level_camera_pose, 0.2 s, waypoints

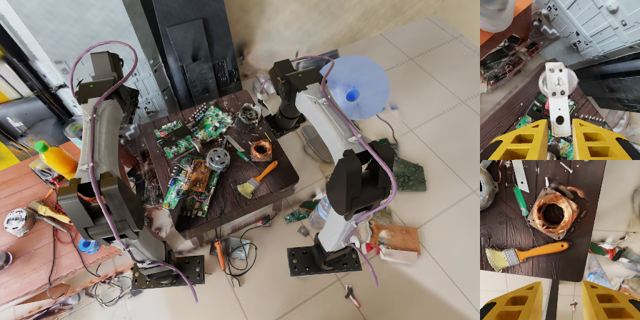R 102 672 451, -12 98 13, 85 4 52, 26. L -341 611 496, -28 82 49, 27 -42 86, 15. Camera 843, -1 88 47, 100 2 0
R526668363488598513585504552026 L415653374472582549527458586015

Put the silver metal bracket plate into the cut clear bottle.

R517672366489599510580503560019 L407652374473584548515455588000
